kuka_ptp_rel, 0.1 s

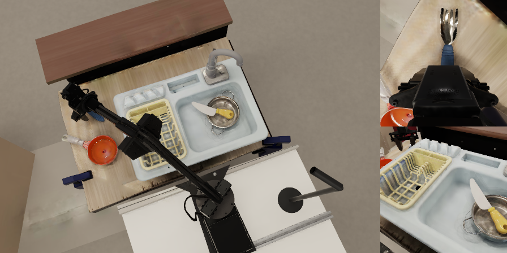R joints 32 51 -32 2 69 -2, 395 242 13, 1 1 -100, 54 -84 0, 40. Camera -36 81 1001, 26 -10 -96, -38 -92 0

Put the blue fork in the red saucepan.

PTP_REL {A1 0.00, A2 0.22, A3 0.07, A4 0.05, A5 -0.50, A6 0.05}
GRIP(41.7)
